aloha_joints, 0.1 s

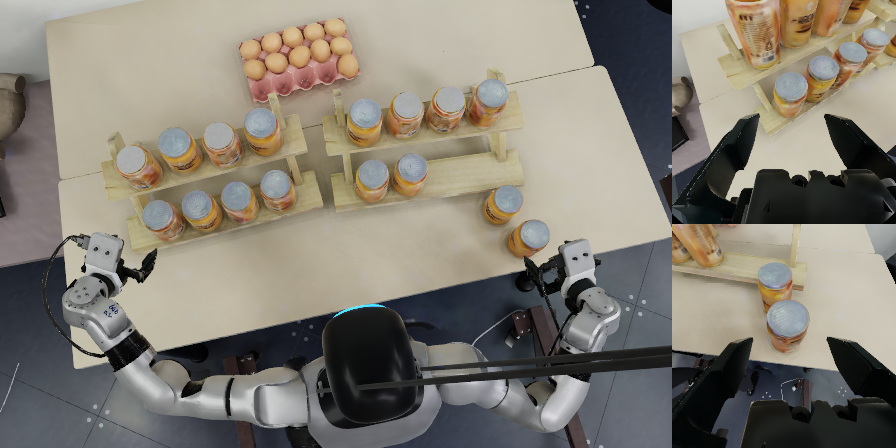R joints 26 -48 -61 -9 30 43 60, 174 -385 105, 78 15 -61, 18 -98 0, 81. L joints -33 78 13 29 -24 37 -72, 302 361 172, 69 -38 -62, -48 -88 1, 74. Camera 12 48 1270, 24 -4 -97, -17 -99 0
[-0.580, 1.369, 0.225, 0.511, -0.417, 0.644, -1.260, 0.90, 0.461, -0.844, -1.057, -0.154, 0.526, 0.746, 1.041, 1.00]

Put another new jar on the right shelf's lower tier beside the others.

[-0.580, 1.369, 0.225, 0.511, -0.417, 0.644, -1.260, 0.91, 0.331, -0.837, -0.894, -0.091, 0.478, 0.704, 0.951, 1.00]
